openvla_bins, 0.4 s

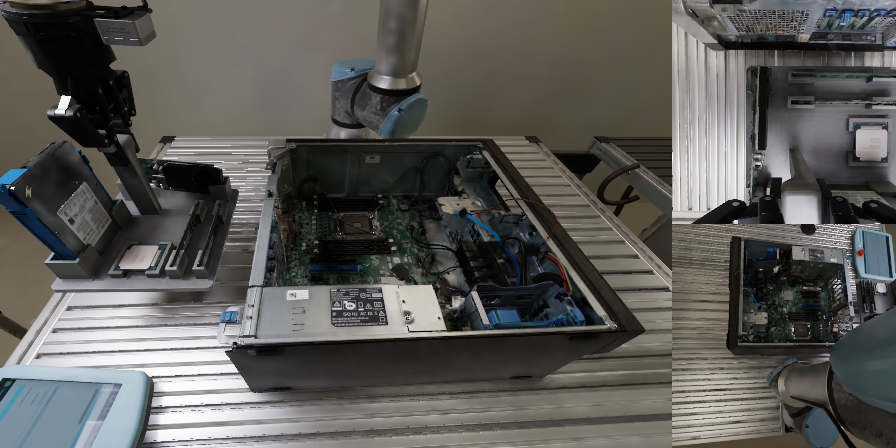R -301 -103 413, -8 70 71, 5 72 -69, 30. Camera 477, 3 -70 -72

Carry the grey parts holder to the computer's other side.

126 169 170 129 133 123 1
